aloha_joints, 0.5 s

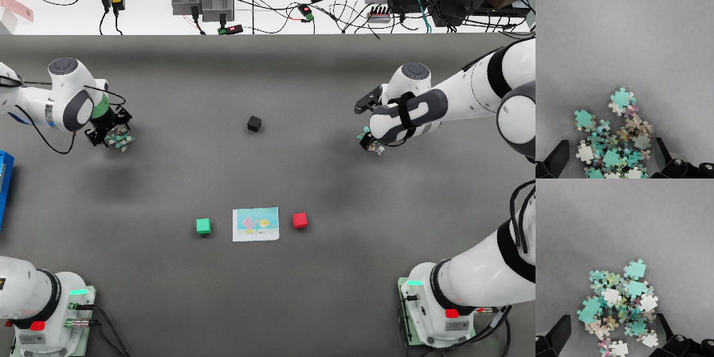R joints 7 22 3 -136 -5 158 -23, 490 -427 15, 0 0 -100, 62 -79 0, 88. L joints -2 27 -4 -130 7 157 -59, 525 457 7, 0 1 -100, 72 -69 0, 89. Camera -80 -29 1024, 40 -3 -92, -3 -100 2
[-0.035, 0.474, -0.078, -2.271, 0.117, 2.743, -1.030, 1.00, 0.129, 0.392, 0.045, -2.380, -0.083, 2.758, -0.393, 0.99]

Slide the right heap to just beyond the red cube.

[-0.015, 0.492, -0.091, -2.244, 0.107, 2.726, -0.984, 1.00, 0.118, 0.429, 0.051, -2.345, -0.078, 2.755, -0.425, 1.00]
